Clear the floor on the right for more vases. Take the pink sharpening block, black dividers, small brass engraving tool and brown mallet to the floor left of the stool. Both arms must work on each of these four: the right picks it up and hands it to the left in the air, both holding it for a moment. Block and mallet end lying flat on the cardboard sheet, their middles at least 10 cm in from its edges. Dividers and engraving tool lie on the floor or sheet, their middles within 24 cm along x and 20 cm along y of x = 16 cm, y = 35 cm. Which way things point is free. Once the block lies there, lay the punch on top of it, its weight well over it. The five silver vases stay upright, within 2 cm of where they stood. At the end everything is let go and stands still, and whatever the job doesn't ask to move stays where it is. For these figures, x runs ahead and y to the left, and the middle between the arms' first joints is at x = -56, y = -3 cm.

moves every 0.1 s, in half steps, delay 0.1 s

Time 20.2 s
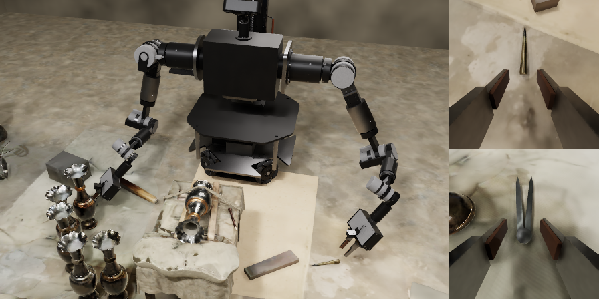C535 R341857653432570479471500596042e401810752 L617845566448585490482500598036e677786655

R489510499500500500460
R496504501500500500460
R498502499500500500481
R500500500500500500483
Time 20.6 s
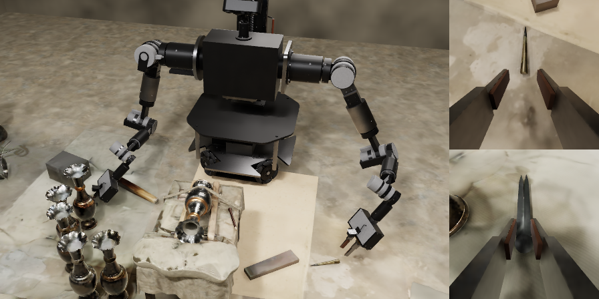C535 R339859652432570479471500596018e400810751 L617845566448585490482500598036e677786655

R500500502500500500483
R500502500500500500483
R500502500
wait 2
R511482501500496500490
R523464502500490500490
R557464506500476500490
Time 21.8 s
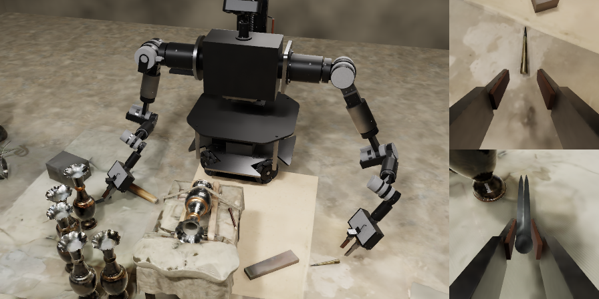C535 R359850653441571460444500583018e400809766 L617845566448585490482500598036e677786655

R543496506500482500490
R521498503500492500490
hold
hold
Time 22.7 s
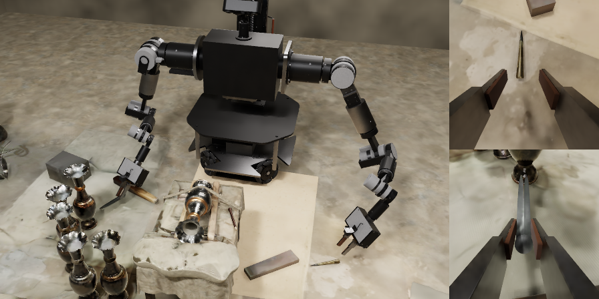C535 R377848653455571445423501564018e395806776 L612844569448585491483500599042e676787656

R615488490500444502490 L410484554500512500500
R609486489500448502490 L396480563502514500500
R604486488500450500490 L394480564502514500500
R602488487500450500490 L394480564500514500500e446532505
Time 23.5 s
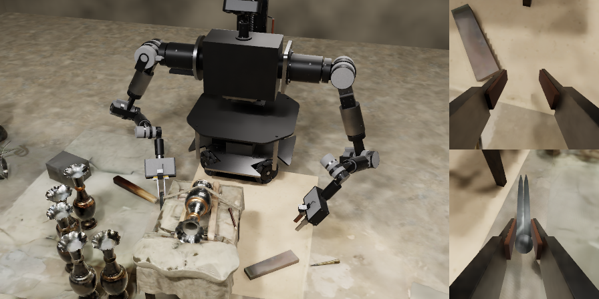C535 R429842647512571431401500484018e375803769 L569836596448585502502499600042e657798658

R621484480498440500490e481504416 L395476566500512502500
R621486482500442500490 L395476568500512500500
R619482480500442498490 L395476566498512500500
R619482480498440500490 L395474568499512502500
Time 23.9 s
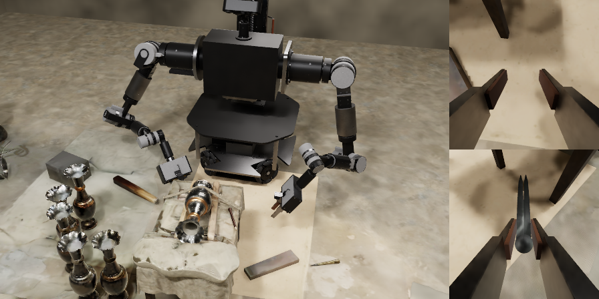C535 R456839644542571444419501441018e371803748 L545832611448585507512499599042e642802657

R619484480498440500490 L398474569500512502500
R621484480498442499490 L398474569500510500500
R611484480498446500490e550488386 L410476560498508500500e418506508
R601484483500452500490 L424478550499508502500
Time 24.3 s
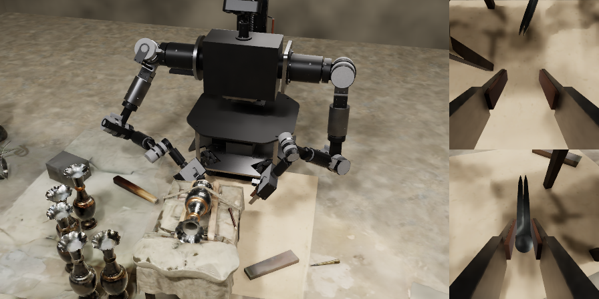C535 R482836640563571468454500411018e375801722 L524826626449585511520499598042e625804657

R573486488500468498490 L447486536
R544492493500480500490 L467490523500504500500
R520498497500490500490 L485494512
R505498497e509504502 L496498501
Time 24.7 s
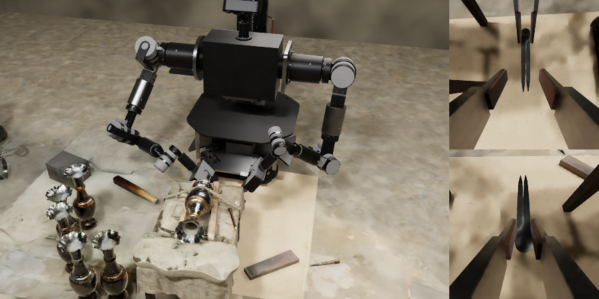C535 R496834638569571483475501403018e384798707 L513824633449585513524500597042e615804658

hold
hold
hold
hold
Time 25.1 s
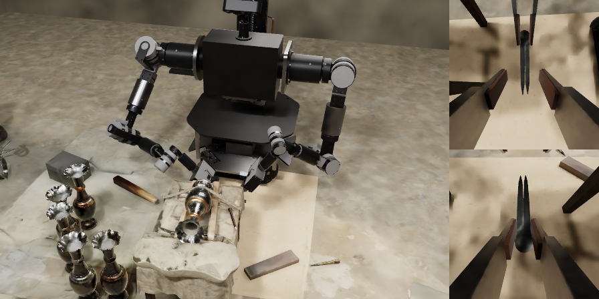C535 R496834638569571483475500403018e385799707 L513824633449585513524500597042e615804658

L493520504
L484538510500498500500
L478546512
L474552511
L480540509e486508528
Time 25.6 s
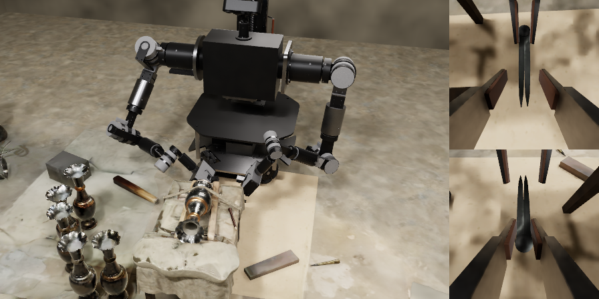C535 R496834638569571483475500403018e385799707 L509832635448585512523500597042e614805661

L485528506e485506524
L490516502500498500460
L499506502500498500460
L499502502500500500482
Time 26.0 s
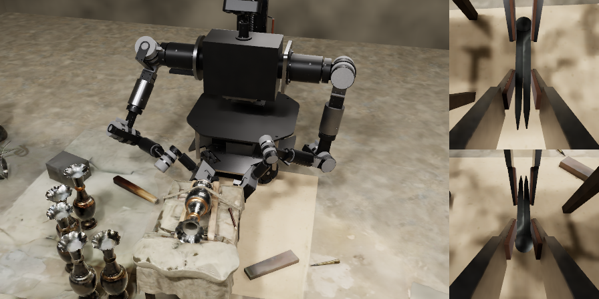C535 R496834638569571483476500403018e385799707 L506837635448585512523500597019e612806665

L500500500500500500483
L500500500500500500483
hold
R498498500500500500520
R498498500500500500520
R498498500500500500509
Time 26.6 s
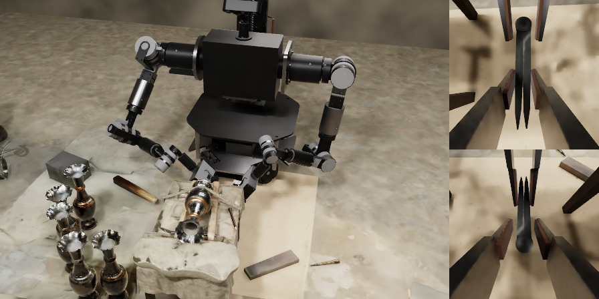C535 R496834638569571483476500403033e384799708 L506837636448585512522500597019e612806665

R496498501
R479486507 L525500492
R462476512 L549502483
R427482522501504504522e452500539 L578508466500492500490
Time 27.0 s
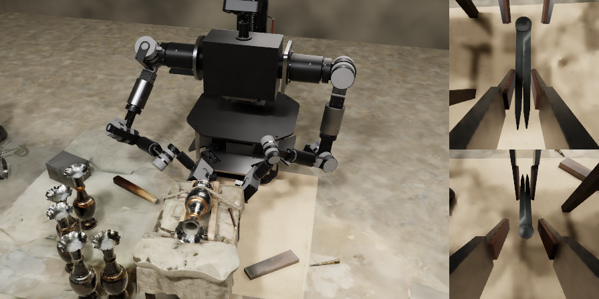C535 R493832639569570483476501403037e381798709 L510837634448585512523500597019e616806665

R400488536501508506522e435500560 L599510450498488500490
R391502542501512506506 L602514439498486500490
R386514545502512508500 L602516431498484500490
R384518546502510508500 L596514424498486500490
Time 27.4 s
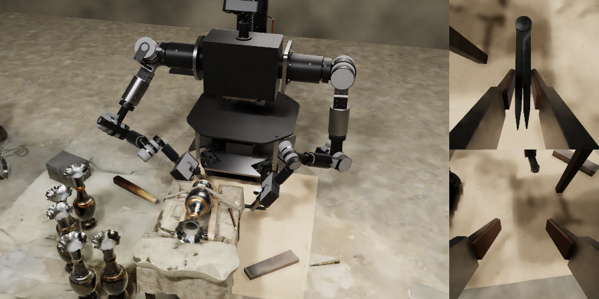C535 R472830647565573479469500405059e367797722 L530839623447584506513501599019e632807666

R384518546502510508500 L592514417500488500490
R384518548502512508500 L587514412500488498490
R384518548504512507500e443472595 L586514408500488498490
R384520548504510509500e449468593 L584514409500490500490
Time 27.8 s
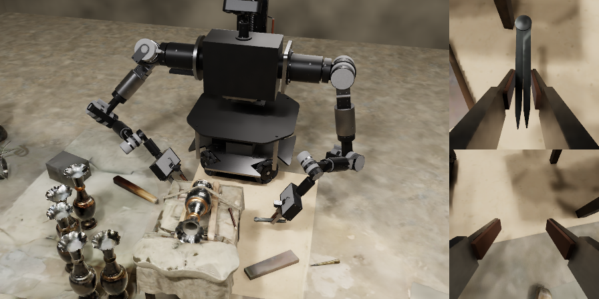C535 R447834657559577475461500408059e351791740 L550842604447584501503501600019e646803662

R386518547504510507500 L582512407500490500490
R386518547504512507500 L582512407502488500490
R384518548504512507500 L581512405501488498490
R385516550504510507500 L579512406500490498490e514476464
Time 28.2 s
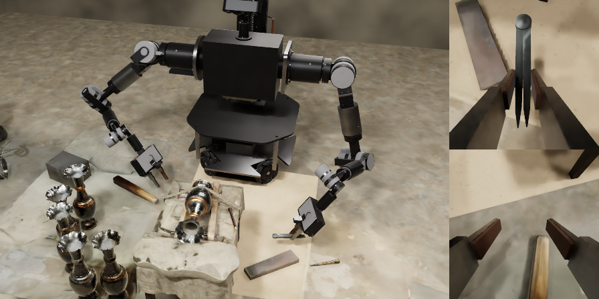C535 R422838667552581472453500412059e340782760 L568846584447585497495500600019e654798655

R385518550504510509500 L579510406500490500490e510476465
R385518550504512509500e472438579 L579510404500490500490
R387518549504512507500e477438574 L577510404500490500490
R396516545503510505500 L574512409500490500490
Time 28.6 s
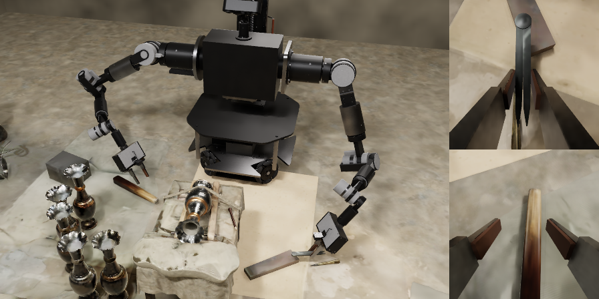C535 R397841677545584470445500416059e332768776 L586849563447585493488500599019e656792646

R405514542505508505500 L571516414500490500490
R434510531505506505500 L549520440500492500490
R459506519 L528522464
R482502509 L515522480
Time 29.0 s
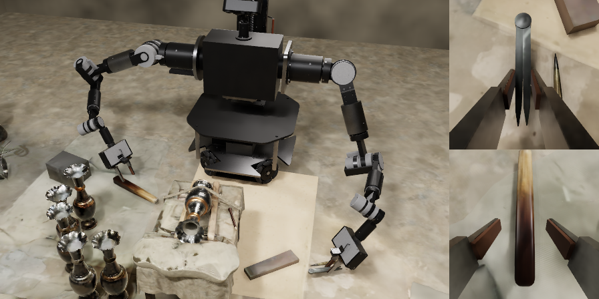C535 R380844684541586470441500419059e328757785 L599853548448585490481500598019e656785637

R495500503 L509522487
L505522495
L501520498
L501512498500498500520
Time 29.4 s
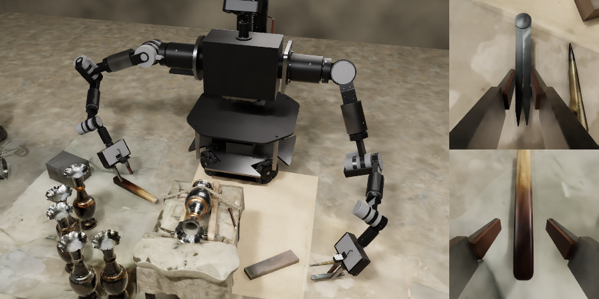C535 R378844685541586470441500420059e328756786 L601858545448585490481500598019e655784635

L500504500500498500520
L500502500500500500510
hold
hold
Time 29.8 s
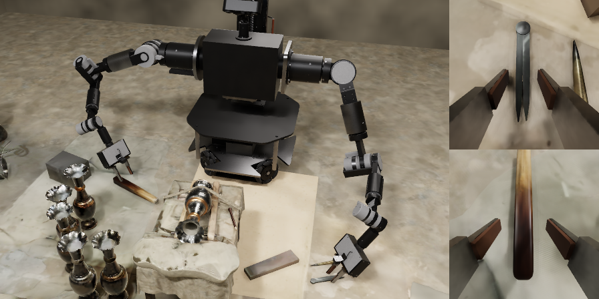C535 R378844685541586470441500419059e328756786 L601859545448585490480500598038e655784635

hold
R513526493 L513474503
R523552484 L526446506
R528556481 L530440505
R528556481 L530440505
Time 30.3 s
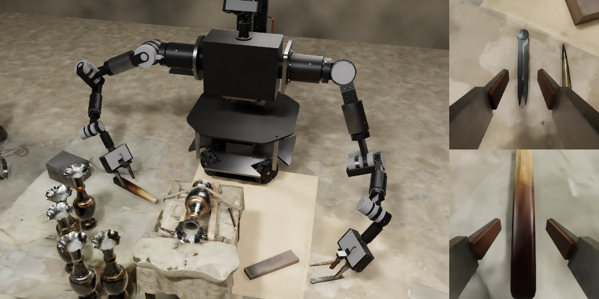C535 R381851683540587471441500419059e330762784 L604851546448585490481500598038e658784636

R521540486 L519468501
R514524490 L506494499
R507514494500500500460
R503504497500500500460
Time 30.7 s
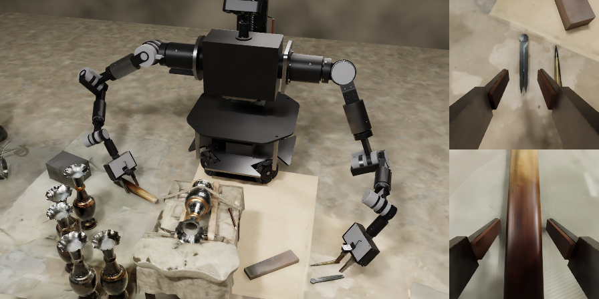C535 R385859680541586470441500419048e334769780 L607846546448585490480500598038e662782637

R502500500500500500464
R500500500500500500464
R500502500500500500464
hold
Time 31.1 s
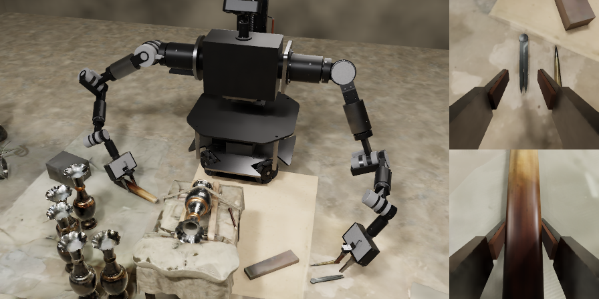C535 R385859680541586471441500419037e334769780 L607846546448585490481500598038e662782637

R513478495 L488498511500502500522
R526456489500498500490 L476494520500504500522
R563458474498492500490 L458490539500504500505
R597466459498490500490 L443486553500506500500
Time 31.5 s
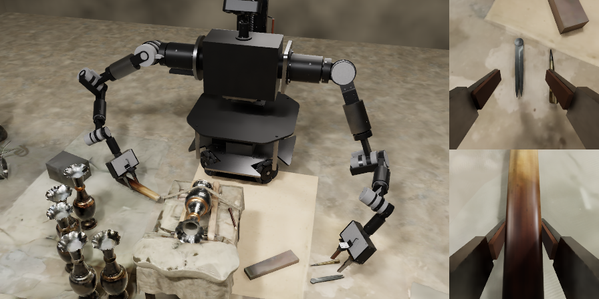C535 R391854679541587472442500418037e334770777 L603844550448585491482500598059e662784639

R611470451500488500490 L425482570500510500500
R615476450500488498490 L411476580500512500500
R617476450498488499490 L408476583500512500500
R618476454498488500490 L408476585500512500500
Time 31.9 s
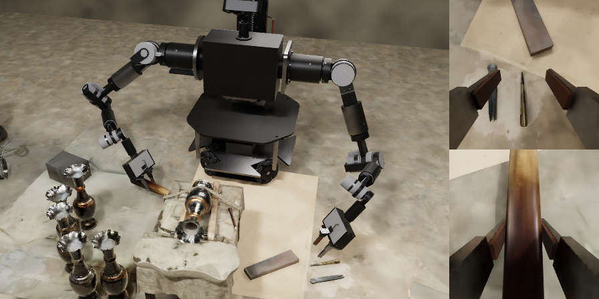C535 R414848669543587476450501414037e342783762 L586839565447585494490500599059e659790645

R618476452498488499490e573562412 L410476585500512500500
R618476452500488498490e580556410 L409476583500512500500e454530522
R620476453500488498490 L408476583500512500500e445530520
R618476452498488499490 L406474584500512502500
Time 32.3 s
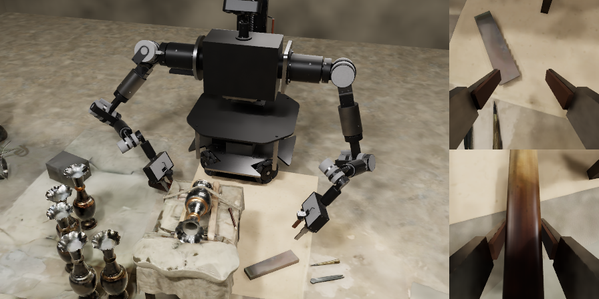C535 R440844660545587480458501409037e357795741 L566834584448585499499500600059e651796650

R616476452500488500490 L406474584500512502500
R619478456500488500490 L406474584500512500500
R618476454498488499490 L408476583500512500500
R616476454500488498490 L408474583500512502500
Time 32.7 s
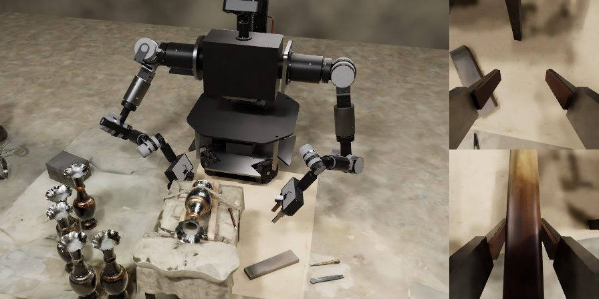C535 R465839649547587483467500406037e375800720 L545828603448585504508500600059e639800653

R609478458500490500490e593498427 L412476578500512502500
R600480462500490500490e589494436 L417478572500510500500
R574484473500492498490 L424480567500510500500
R545488482500494500490 L429480561500510502500
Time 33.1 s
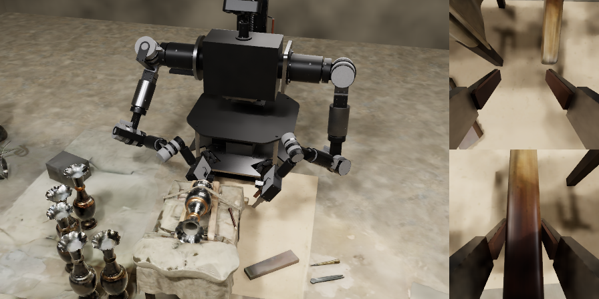C535 R487835641548587487474501404037e393799705 L527824619448585509517500599059e625803654

R521494493 L434482558500508500500
R506498499 L438484555500508500500
L453486541
L469490526500502500500
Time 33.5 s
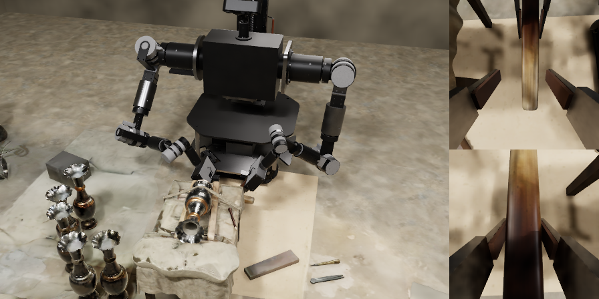C535 R491834640548587488476501403037e397798702 L513820631449585512523500597059e614803656

L485496514
L497500503
hold
hold
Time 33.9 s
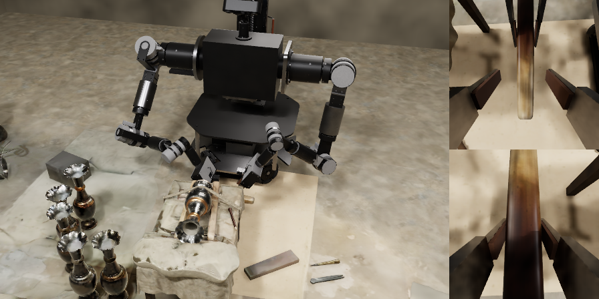C535 R491834640549587488476501403037e397798702 L510819634449585513524500597059e610803657

L489520505
L478540512
L472552513
L468558512
L476546510
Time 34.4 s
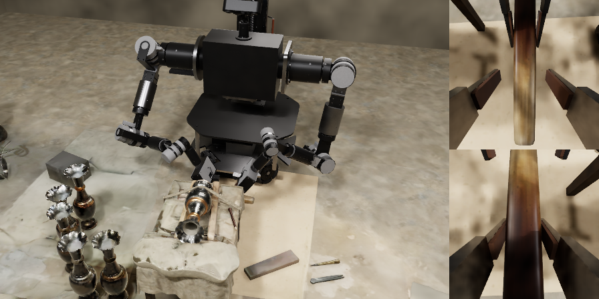C535 R491834640549587488476501403037e397798702 L505828636448585512523500597060e610804660

L483532506e489506523
L491516504500500500460e490504519
L497504503500498500460
L498502500500500500463
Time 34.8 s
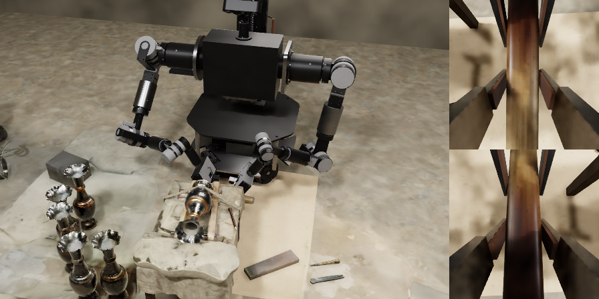C535 R491834640548587488476501403037e397798702 L502834637449585512523500597036e608805664

L498500500500500500466
L500500500500500500466
L500500500500500500466
hold
R498498500500500498520
R498498500500500498520
